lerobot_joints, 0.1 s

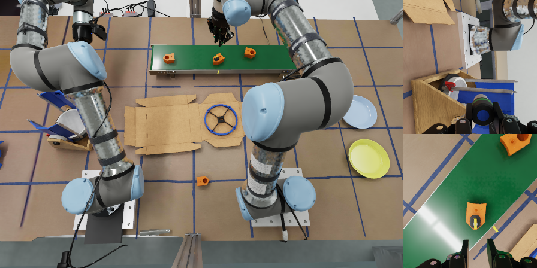R joints 100 -64 74 -102 -89 59, 647 -122 223, 0 0 -100, -74 -67 0, 24. L joints -75 -143 -44 -151 106 98, 524 457 209, -94 2 -35, -34 6 94, 27. Camera -30 -29 987, 31 -1 -95, -1 -100 1
{"right_j1.pos": 100.2, "right_j2.pos": -64.4, "right_j3.pos": 74.3, "right_j4.pos": -102.1, "right_j5.pos": -89.4, "right_j6.pos": 58.8, "right_grip.pos": 27, "left_j1.pos": -75.3, "left_j2.pos": -142.8, "left_j3.pos": -43.6, "left_j4.pos": -151.5, "left_j5.pos": 106.4, "left_j6.pos": 97.7, "left_grip.pos": 31}

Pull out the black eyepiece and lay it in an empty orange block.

{"right_j1.pos": 100.2, "right_j2.pos": -64.4, "right_j3.pos": 74.3, "right_j4.pos": -102.1, "right_j5.pos": -89.4, "right_j6.pos": 58.8, "right_grip.pos": 27, "left_j1.pos": -79.7, "left_j2.pos": -130.8, "left_j3.pos": -54.4, "left_j4.pos": -128.1, "left_j5.pos": 92.7, "left_j6.pos": 102.6, "left_grip.pos": 0}
